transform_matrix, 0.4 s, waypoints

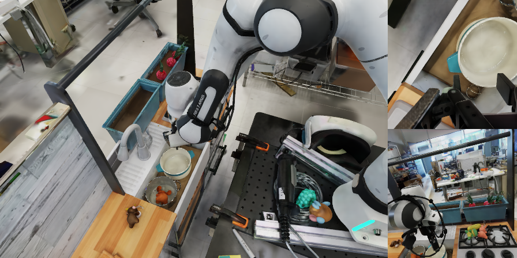R 559 -86 154, -1 -1 -100, 77 64 -1, 51. Camera 286 422 1017, 25 -55 -80, -91 -41 0
matrix: -0.637 0.771 -0.007 0.559 0.771 0.637 -0.011 -0.086 -0.004 -0.012 -1.000 0.154; gripper: 0.051

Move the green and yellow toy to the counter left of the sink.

matrix: -0.757 0.653 -0.004 0.618 0.653 0.757 0.003 -0.237 0.005 0.000 -1.000 0.214; gripper: 0.050
